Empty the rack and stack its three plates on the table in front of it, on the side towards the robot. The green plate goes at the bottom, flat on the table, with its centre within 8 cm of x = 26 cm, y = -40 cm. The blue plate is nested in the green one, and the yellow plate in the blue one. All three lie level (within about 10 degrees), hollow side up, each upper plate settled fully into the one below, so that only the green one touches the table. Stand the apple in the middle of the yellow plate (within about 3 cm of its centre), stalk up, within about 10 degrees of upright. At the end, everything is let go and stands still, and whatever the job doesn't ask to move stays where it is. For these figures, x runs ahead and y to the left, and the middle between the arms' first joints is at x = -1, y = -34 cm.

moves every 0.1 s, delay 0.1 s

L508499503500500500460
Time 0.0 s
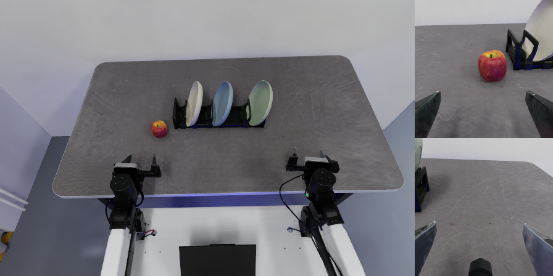C558 R588694359515521597599498486086 L437697359505525597600501495086

L517498505500500500460
L526494508501501499460
L529490511501501498475
L532487513502502498487
L520486510503500498500
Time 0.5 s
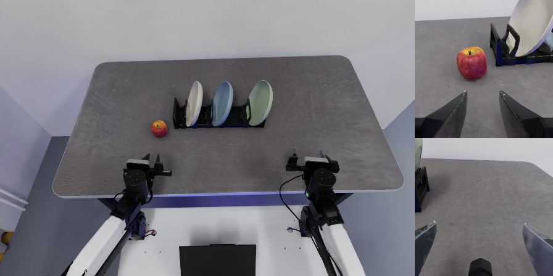C558 R588694359515521597599498486086 L449698361510529595599501489030

L521487509503502497500
L528489510501505497500
L537489512500507496500
L525489509501504496500
L525490509501504497500
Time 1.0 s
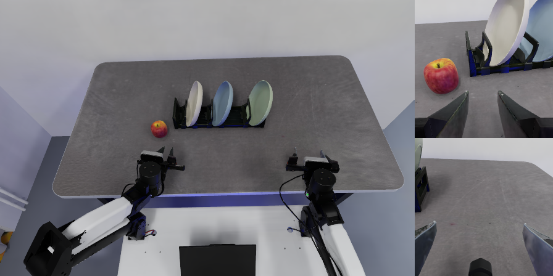C558 R588694359515521597599498486086 L462695366519529594598499481029

L531491510500506497500
L538491512499508497500
L527492508500506497500
L528493508500506497500
L532494509499507498500
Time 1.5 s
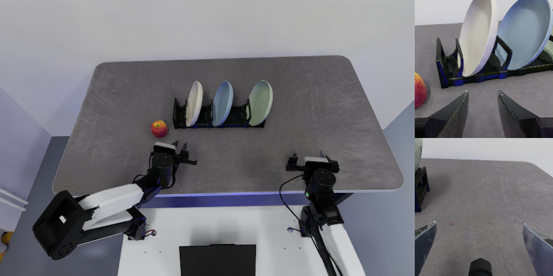C558 R588694359515521597599498486086 L474693370528530591596496472029

L539492511499509497500
L528494507499507497500
L528495507499506498500
L533495509499507498500
L539494511498509497500
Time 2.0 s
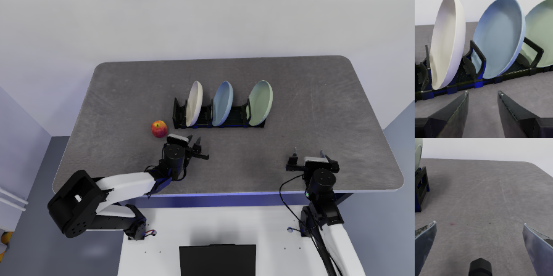C558 R588694359515521597599498486086 L488691375538531587592493463029

L528495507499507498500
L528496506499507498500
L533497508498507499500
L540495510498509498500
L528498506498507499500
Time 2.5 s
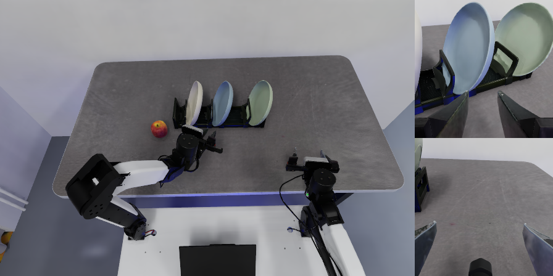C558 R588694359515521597599498486086 L503688379548532582587489453029

L527500506498507499500
L533500508497507499500
L540498509497509498500
L528500505498507499500
L527501505498507500500
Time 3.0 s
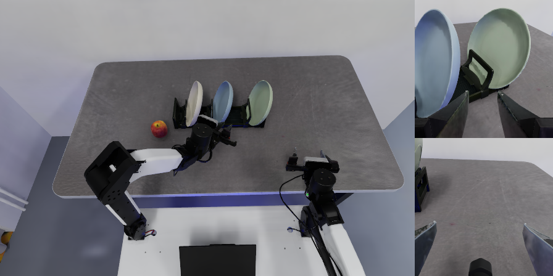C558 R588694359515521597599498486086 L518686384558532575581485444029

L533500508498508500500
L540499509497509499500
L528502505497507499500
L527503506498505500500
L530503508498504500500
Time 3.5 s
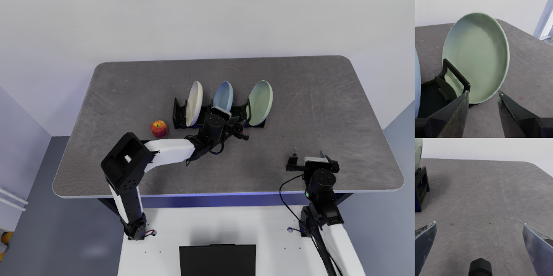C558 R588694359515521597599498486086 L531684388566532568575482436029

L532503508498504500500
L527504506498504500500
L517505504
L514505503
L514505504
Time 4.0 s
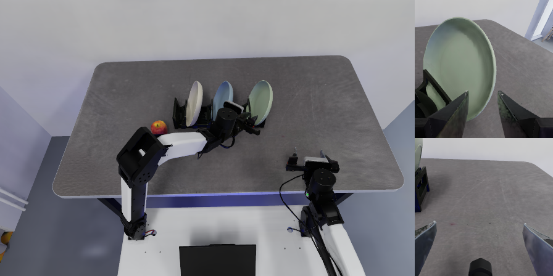C558 R588694359515521597599498486086 L542684392569532565572481433029

L514505504
L511506503
L510506503
L510506503
L509506503
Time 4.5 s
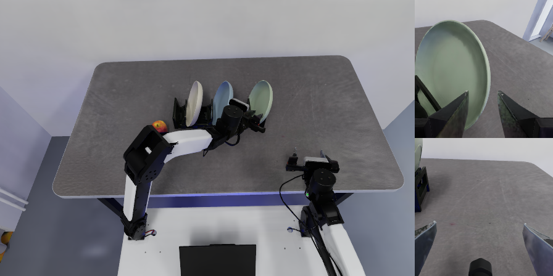C558 R588694359515521597599498486086 L547683394570532564571480433029

L509506503
L507506502
L504507501
L502506500
L502506500
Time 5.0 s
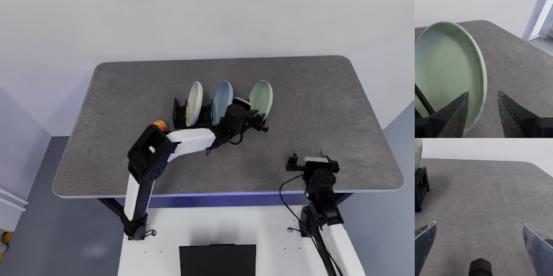C558 R588694359515521597599498486086 L549684395570532564571480433029

L502506500
L502506500
L501505500
L500502500
hold
hold
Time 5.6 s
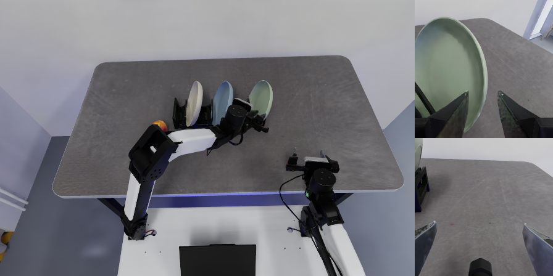C558 R588694359515521597599498486086 L549685395569533564571480433029

L507503505
L513505510
L510505507
L508505506
L509503507
L509504508
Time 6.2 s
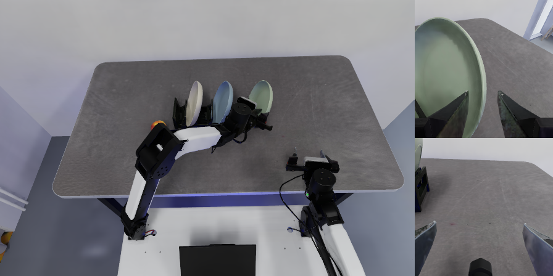C558 R588694359515521597599498486086 L554686398569533564571480433029

L507505507
L504503504
L503503504
L504503505
L505503506
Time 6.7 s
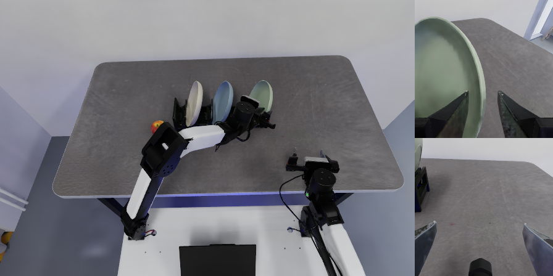C558 R588694359515521597599498486086 L557688401569533564571480433029

L505504506
L503503504
L500502502500500499471
L499501501500500499471
L499500501500500499484
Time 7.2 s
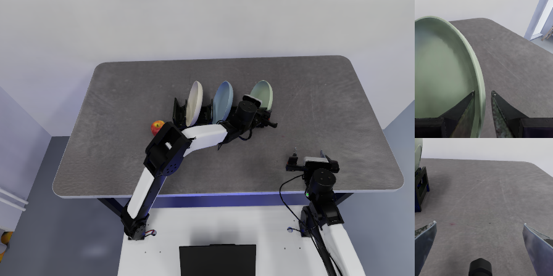C558 R588694359515521597599498486086 L559689402569533564572480433011

L500501500500501500495
L500501500500501500495
L499501500500500500495
L499500501
hold
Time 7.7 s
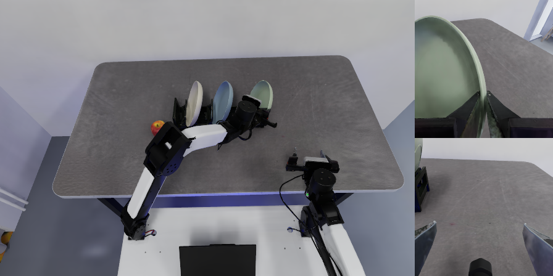C558 R588694359515521597599498486086 L558689402570533564571479433006

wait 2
L500494500
L501488500
L506476500
L511463500
L518447497503500498495
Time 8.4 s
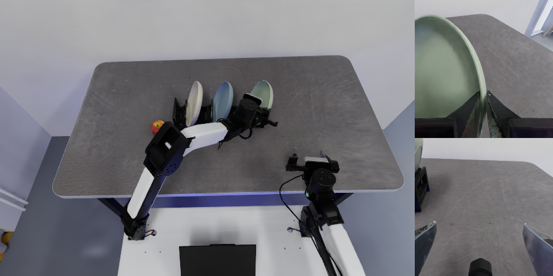C558 R588694359515521597599498486086 L559687403569536563572479434006

L522441494503500498495
L519443483
L515447474
L501475467500502505495
L489494465503504507495
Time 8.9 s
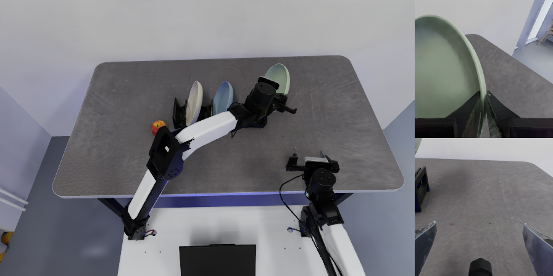C558 R588694359515521597599498486086 L568663396570534563571480432005

L482504469505505508495
L482509473507507511495
L483508472509509512495
L488503479508508508495
L488506479508509509495
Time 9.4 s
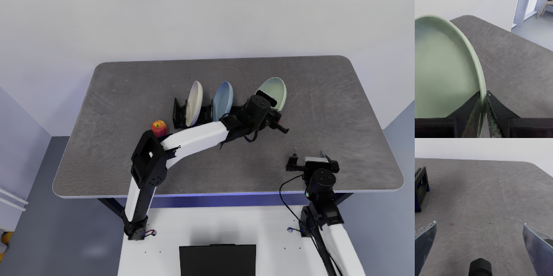C558 R588694359515521597599498486086 L560669382569543558566496425005

L486510478509510511495
L489506480508509509495
L488507480508509509495
L484511478508510511495
L487508482507508509495
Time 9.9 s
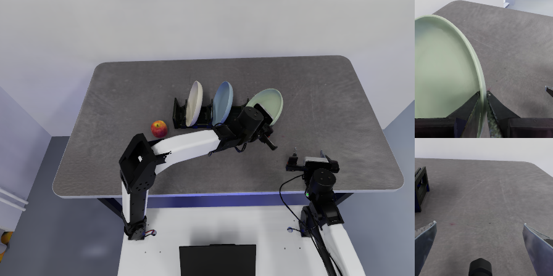C558 R588694359515521597599498486086 L553677373568551553554514417005

L487509482507509509495
L484513480508510511495
L487510482507509509495
L486510482507509510495
L483513481507510511495
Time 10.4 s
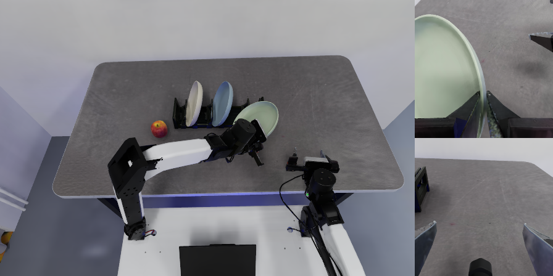C558 R588694359515521597599498486086 L545685365565559548539529413005

L485511484506508509495
L484512485507509510495
L482514484508510512495
L485511487507508510495
L484513486507508510495
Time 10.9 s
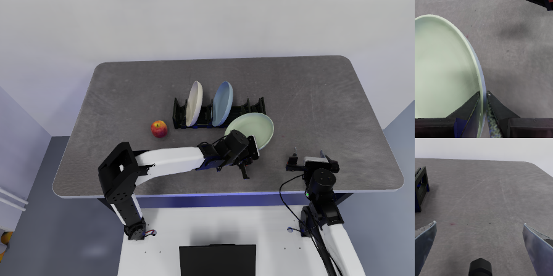C558 R588694359515521597599498486086 L537694357560567544519542411005

L481515485508509511495
L485511488507508509495
L485512488507508510495
L482515487508509512495
L485512489507508509495
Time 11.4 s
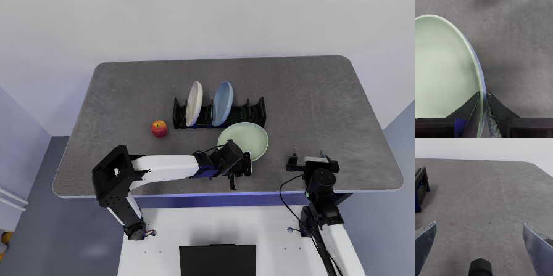C558 R588694359515521597599498486086 L528703350552574543499551414005

L485514490507508509495
L486514490507507508495
L486515489506507508495
L492508494505505504495
L496505496504503501495
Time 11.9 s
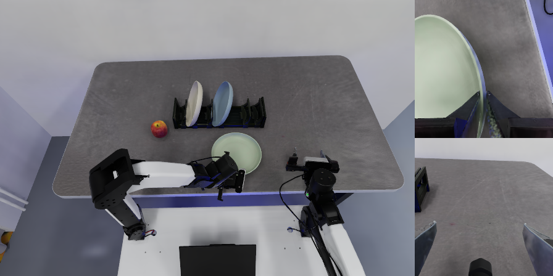C558 R588694359515521597599498486086 L520713344544579542480554419005

L498505496503501499495
L498505496
L500504497
L501502498501501498495
L500502498
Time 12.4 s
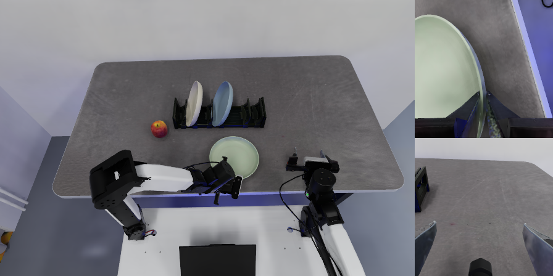C558 R588694359515521597599498486086 L518717342544579543477556420005

L500502498501501499495
L501503498
L502503498
L502500498
L503497499
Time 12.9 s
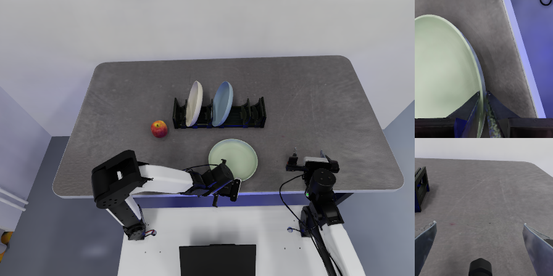C558 R588694359515521597599498486086 L517720341543579543476556420005

L503496500
L503496501
L503496501
L502496500
L502496500
L501497500
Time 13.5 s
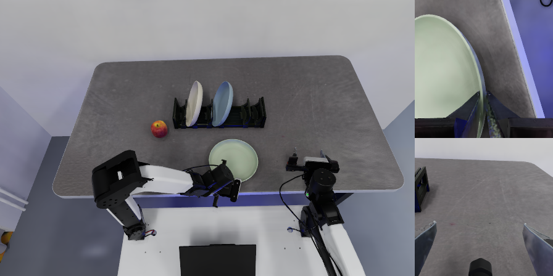C558 R588694359515521597599498486086 L517720341544579543476556421005

hold
hold
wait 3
L500502500
L500504500
L500502501500500500514
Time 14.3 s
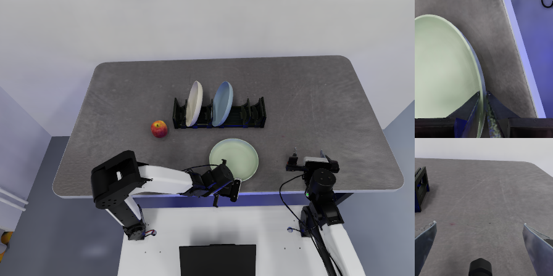C558 R588694359515521597599498486086 L517719341545578543477557421005

L500501501500500500506
L500498500
L499497497
L498491494
L497486492
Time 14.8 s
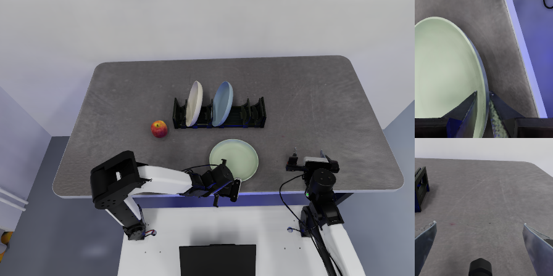C558 R588694359515521597599498486086 L518718341545577544477558422011

L497475500497496499517
L497468509495493497517
L496469514492489493510
L495476513490487491500
L496482512488486489500
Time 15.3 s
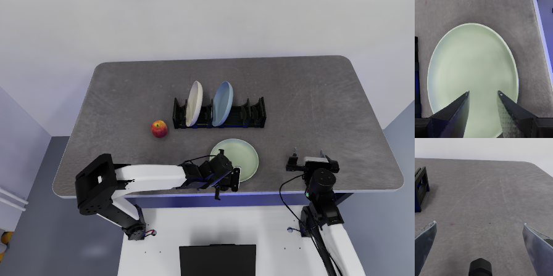C558 R588694359515521597599498486086 L517704345547575546490557418027

L497482513488486488500
L497482514488486488500
L498482515488486488500
L498483515488486487500
L498484516488486487500
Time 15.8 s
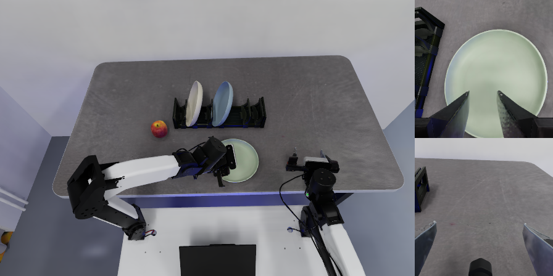C558 R588694359515521597599498486086 L516695353551572547520543412027

L498484517489486487500
L499484518489486487500
L499485519488485487500
L499486520488485487500
L498488520488486487500
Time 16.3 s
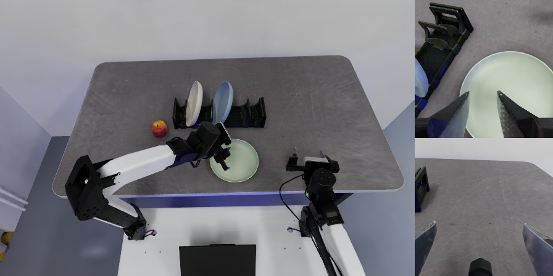C558 R588694359515521597599498486086 L515686363554567550548524416027

L498488520488486488500
L499488521488486487500
L499489521488486487500
L499491521488486487500
L499490522489486487500
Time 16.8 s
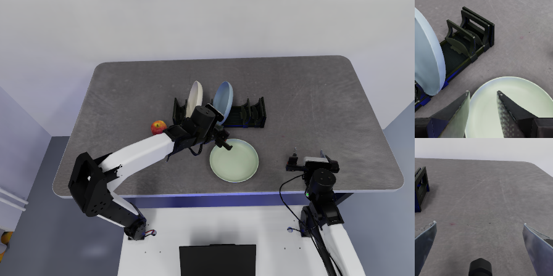C558 R588694359515521597599498486086 L514679374555564554569501428027

L499491523489486487500
L499491524489485487500
L500491525489485487500
L500493525489486487500
L500495526490487488500
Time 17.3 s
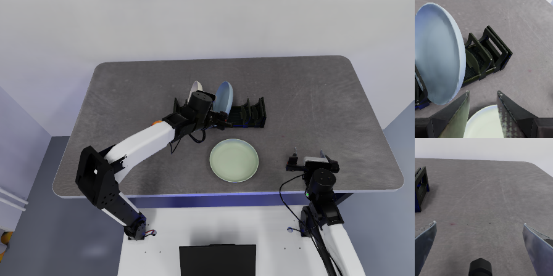C558 R588694359515521597599498486086 L513673386555560559582476448027

L500497526491489490500
L501498523492492492500
L500500515494495495500
L501505511496498498500
L502507510
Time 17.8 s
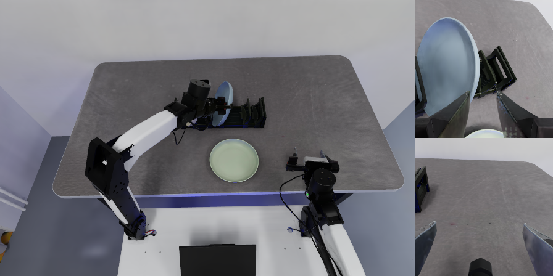C558 R588694359515521597599498486086 L512671396554558561584461463027

L503508510
L503506509
L503504508499500499500
L502505508
L502505508
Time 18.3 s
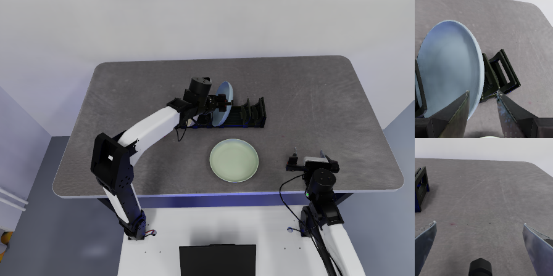C558 R588694359515521597599498486086 L513673401553559561585460465027

L502505507
L502504504
L502503502
L501502501
L501502501
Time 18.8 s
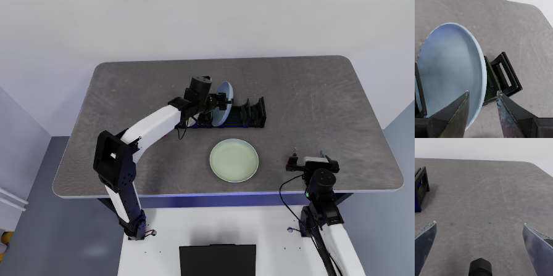C558 R588694359515521597599498486086 L513674403553558561584460465027

L501503501
L501503500
L500503500
L500502500
hold
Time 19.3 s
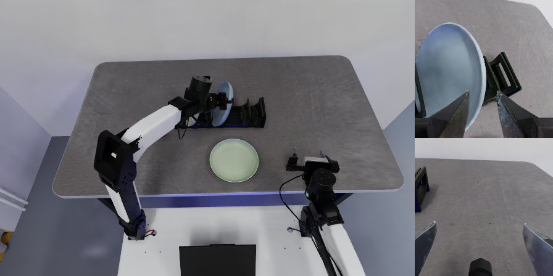C558 R588694359515521597599498486086 L514674403554558561584459465027

hold
hold
hold
L506506506499500499500
L511510513499501498500
L509509510
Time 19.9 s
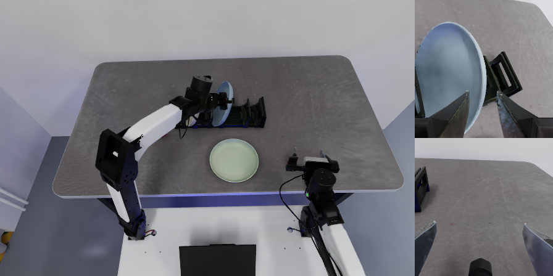C558 R588694359515521597599498486086 L515675404554559560584459465027

L508506509
L509503510501500497500
L510506510501500497500
L508506508
L505502506
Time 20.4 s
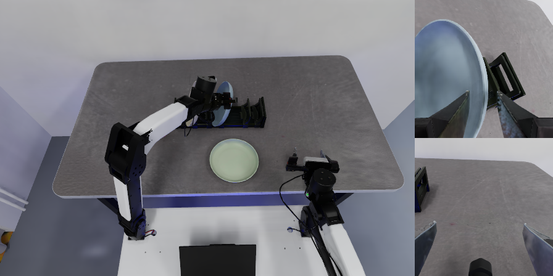C558 R588694359515521597599498486086 L519680408556559559583457464027

L505501505
L505502505
L506503506
L506503505
L506503505
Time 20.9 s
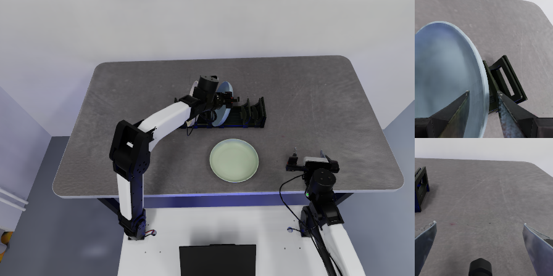C558 R588694359515521597599498486086 L520682411556558559583457464027

L504501503500499499473
L502500501500499499473
L502499500500499499485
L501500500499499499495
L500500500499499499495
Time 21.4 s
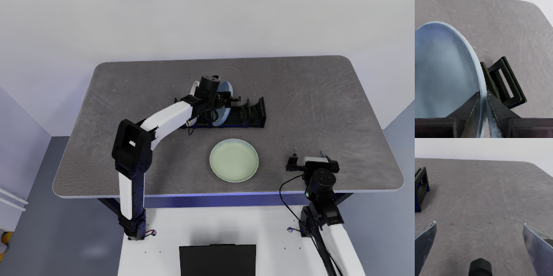C558 R588694359515521597599498486086 L522682412556558559583457464006

L500500500500499499495
hold
hold
hold
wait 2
L501494500499501499495
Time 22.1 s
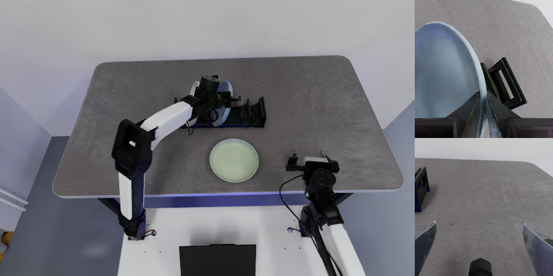C558 R588694359515521597599498486086 L522682412556557560583456464006

L502488500499502498495
L507476499
L513465499500502498495
L520453495
L523450492
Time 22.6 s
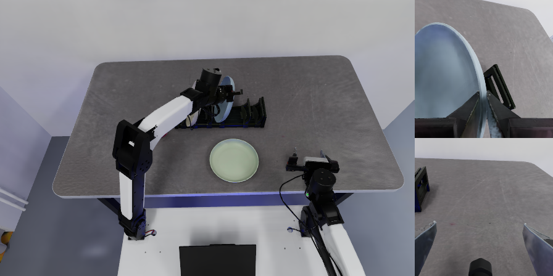C558 R588694359515521597599498486086 L524673413557557559582454465006

L520451480501503501495
L514454471501503503495
L506474466504506508495
L502488463508510511495
L499499475508508510495
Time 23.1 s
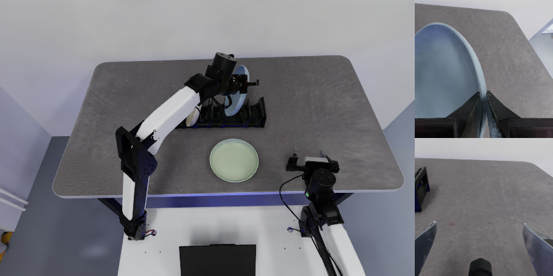C558 R588694359515521597599498486086 L533654401560557556580458457006

L498504477509509510495
L497506474512512511495
L498507469514515512495
L500506469515516512495
L498509472515515512495
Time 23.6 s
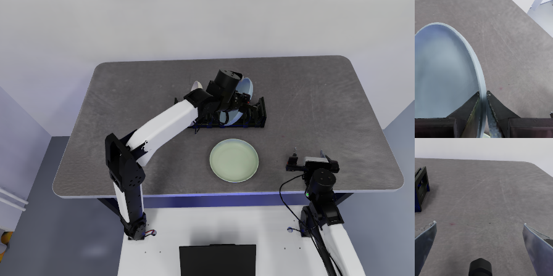C558 R588694359515521597599498486086 L533659386560561551575478438006

L496512472514515512495
L495513474514515512495
L495513474514516512495
L494514475515516512495
L493515476515516512495
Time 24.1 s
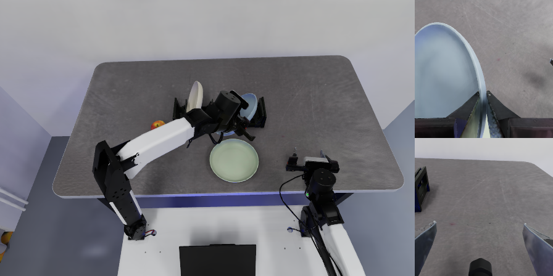C558 R588694359515521597599498486086 L532669371560565546559503419006

L493515478514515511495
L493516479514516511495
L492517480514516511495
L491517480514516512495
L490516482514516511495
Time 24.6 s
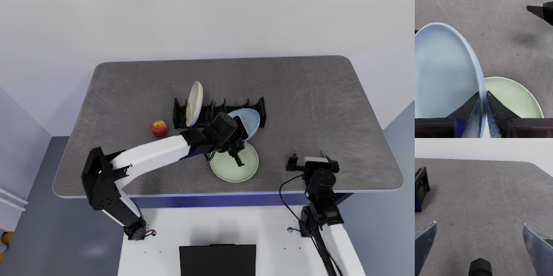C558 R588694359515521597599498486086 L528680359558569542534526410006

L490517483514516511495
L490518485514515511495
L490518485514516511495
L490518486514516511495
L490518488514516511495
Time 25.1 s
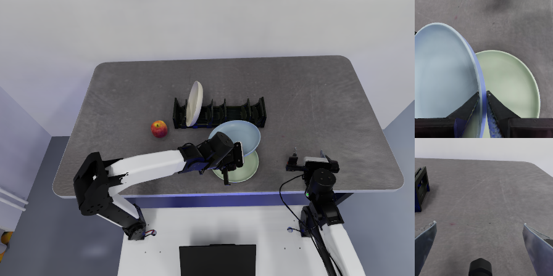C558 R588694359515521597599498486086 L522692350555573540505545411006

L490519489513515510495
L491517491511513509495
L494514492510510507495
L498505497507506503495
L500504498504503501495
